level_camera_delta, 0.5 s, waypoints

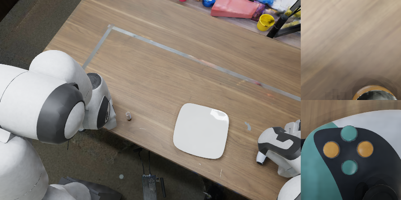R 509 980 163, 0 100 -1, -33 -1 -94, 67. L -190 995 341, 0 100 0, 43 0 -90, 4. Camera 1010, 0 93 36, 100 0 0

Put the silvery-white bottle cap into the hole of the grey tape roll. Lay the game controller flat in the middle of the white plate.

R495462502500498500490 L500472500500500500496
